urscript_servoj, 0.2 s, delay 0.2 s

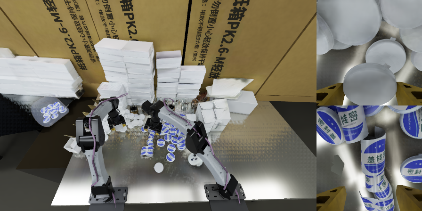R joints 45 143 139 -79 -11 63, 334 75 86, -5 22 -97, -30 -93 -20, 55. L joints 1 122 99 -69 0 -23, 396 316 56, -6 -1 -100, 41 -91 -2, 54. Camera -95 18 826, 66 1 -75, -2 -100 -3
servoj([0.7901, 2.4875, 2.4215, -1.3751, -0.1956, 1.0999]) # right
rq_move(107) # right
servoj([0.0181, 2.1344, 1.7199, -1.2098, 0.0034, -0.4010]) # left
rq_move(108) # left

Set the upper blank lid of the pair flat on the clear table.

servoj([0.7736, 2.5101, 2.4469, -1.3978, -0.2114, 1.1201]) # right
rq_move(110) # right
servoj([0.0044, 2.0889, 1.7298, -1.2296, 0.0051, -0.4146]) # left
rq_move(125) # left
